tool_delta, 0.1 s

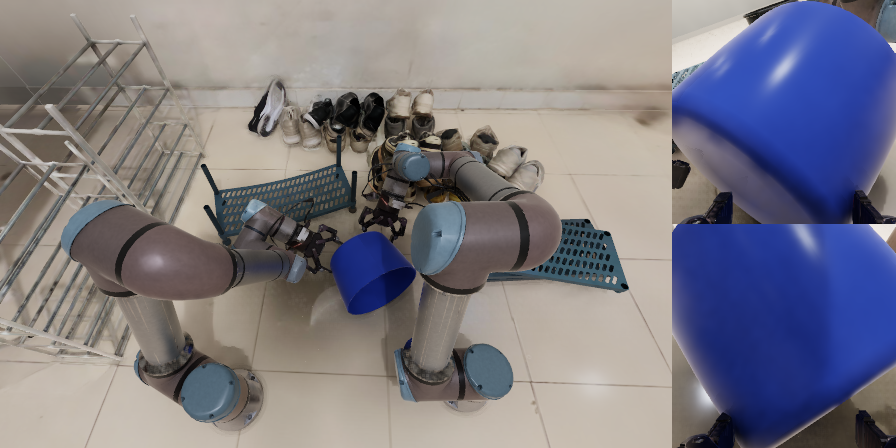R 112 883 517, -31 72 -62, -95 -27 15, 88. L -11 883 456, 82 50 -27, -45 29 -84, 88. Camera 1000, -2 83 56, 100 2 0

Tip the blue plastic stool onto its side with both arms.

R501502503499501500500 L500501502500501500500
